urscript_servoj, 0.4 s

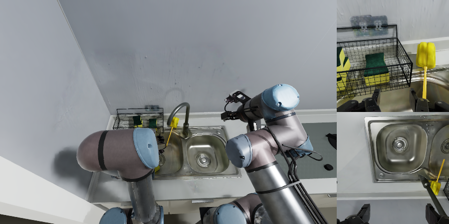R joints -73 -53 -112 -78 82 17, 368 -306 417, 48 -1 -88, 3 100 0, 88. L joints -87 -110 -148 38 81 191, 498 88 91, 77 -12 -63, -18 -98 -3, 50. Camera -62 7 957, 67 -1 -75, -2 -100 -1
servoj([-1.2720, -0.9280, -1.9509, -1.3660, 1.4289, 0.3021]) # right
rq_move(0) # right
servoj([-1.5232, -1.9152, -2.5865, 0.6701, 1.4137, 3.3249]) # left
rq_move(108) # left

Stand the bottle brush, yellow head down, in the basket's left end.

servoj([-1.5678, -2.0489, -2.5552, 0.6605, 1.2442, 3.4294]) # left
rq_move(109) # left
